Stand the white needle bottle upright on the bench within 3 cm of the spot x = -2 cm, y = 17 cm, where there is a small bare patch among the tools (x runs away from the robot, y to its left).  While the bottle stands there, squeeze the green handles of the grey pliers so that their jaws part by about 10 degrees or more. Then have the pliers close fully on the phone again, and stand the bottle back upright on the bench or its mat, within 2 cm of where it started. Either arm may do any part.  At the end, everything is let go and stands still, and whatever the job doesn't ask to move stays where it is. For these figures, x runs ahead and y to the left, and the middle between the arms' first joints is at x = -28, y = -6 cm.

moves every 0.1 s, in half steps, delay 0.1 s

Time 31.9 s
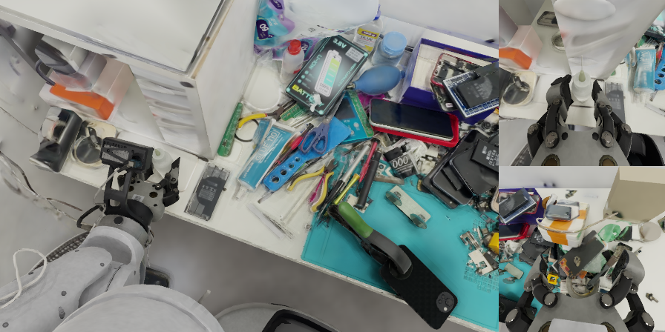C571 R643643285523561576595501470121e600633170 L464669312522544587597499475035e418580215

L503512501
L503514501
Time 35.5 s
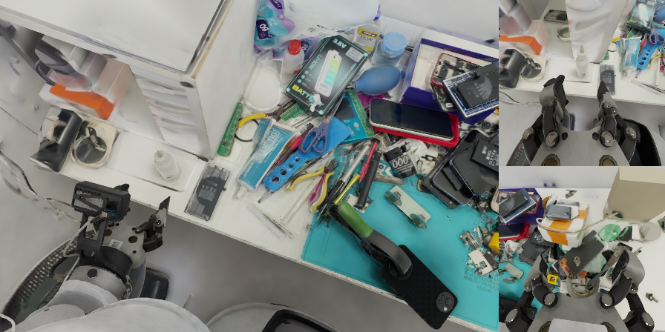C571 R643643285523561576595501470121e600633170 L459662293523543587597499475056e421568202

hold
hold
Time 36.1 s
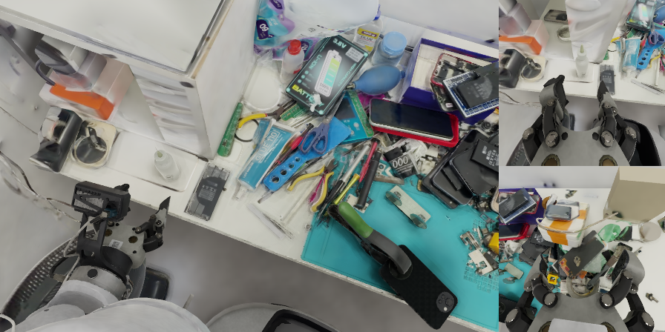C571 R643643285523561576595501470121e600633170 L460662293523543587597499475056e421568202

hold
hold
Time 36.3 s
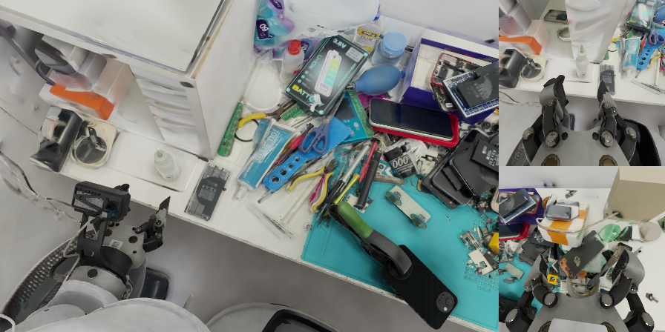C571 R643643285523561576595501470121e600633170 L460662293523543587597499475056e421568202

done
